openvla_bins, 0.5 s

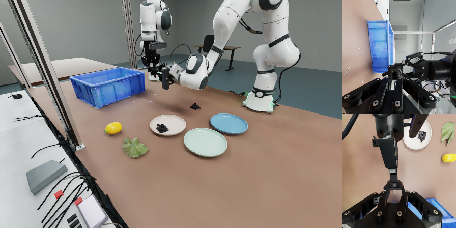R -127 -292 973, 0 86 51, -69 37 -62, 41. L -94 -273 955, -74 -33 58, 0 -87 -49, 18. Camera 479, 0 -87 -49

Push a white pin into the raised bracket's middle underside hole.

128 128 128 128 128 129 236 128 128 128 128 128 128 0
